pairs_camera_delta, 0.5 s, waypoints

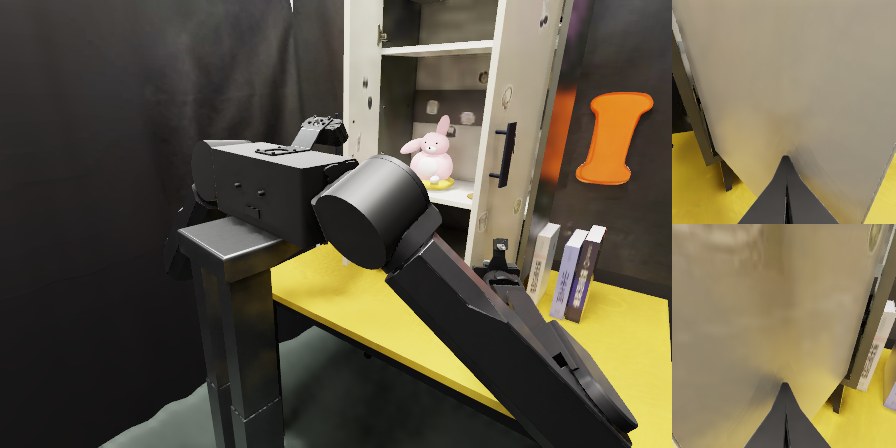R 376 102 930, 12 -33 94, 99 3 -11, 0. L 33 10 1185, 94 -9 31, 33 33 -89, 0. Base. Camera 663, 0 -94 -34

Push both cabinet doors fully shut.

R: position x=-40 y=-27 z=+63 rotation rx=+1.0 ry=+0.5 rz=+0.1 | L: position x=+70 y=-1 z=-18 rotation rx=+0.4 ry=-1.0 rz=-1.4 | base forward=+0 left=+0 turn_left=+0.0
